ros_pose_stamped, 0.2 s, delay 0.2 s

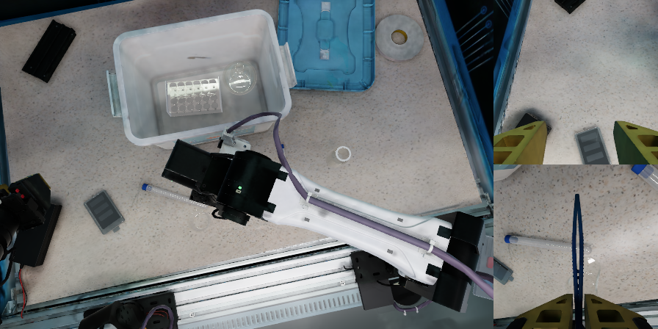R 228 66 144, 8 27 -96, -45 -85 -27, 4. L 290 374 232, 67 9 -74, 14 -99 0, 44. Camera 172 13 761, 15 -3 -99, -20 -98 0
right_pose: {position: {x: 0.2282, y: 0.0658, z: 0.1441}, orientation: {x: -0.962, y: 0.236, z: -0.008, w: 0.140}}
right_gripper: {position: 0.0045}
left_pose: {position: {x: 0.2903, y: 0.3740, z: 0.2319}, orientation: {x: -0.931, y: -0.064, z: -0.359, w: 0.024}}
left_gripper: {position: 0.0439}

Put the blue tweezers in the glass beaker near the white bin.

right_pose: {position: {x: 0.2354, y: 0.0050, z: 0.1693}, orientation: {x: -0.921, y: 0.328, z: 0.046, w: 0.204}}
right_gripper: {position: 0.0000}
left_pose: {position: {x: 0.2903, y: 0.3739, z: 0.2319}, orientation: {x: -0.931, y: -0.064, z: -0.360, w: 0.023}}
left_gripper: {position: 0.0444}
